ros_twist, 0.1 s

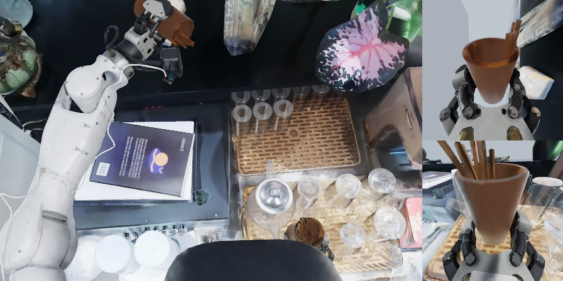R 278 -167 124, 99 15 1, 15 -99 -1, 76. L 735 111 384, 74 -67 0, 0 0 -100, 72. Camera 149 -6 1067, 37 5 -93, -5 -100 -7

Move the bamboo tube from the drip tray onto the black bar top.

right_twist: {linear: {x: -0.075, y: -0.015, z: 0.154}, angular: {x: 0.22, y: -0.25, z: 0.21}}
right_gripper: {position: 0.035}
left_twist: {linear: {x: 0.000, y: 0.000, z: 0.000}, angular: {x: 0.00, y: 0.00, z: 0.00}}
left_gripper: {position: 0.031}
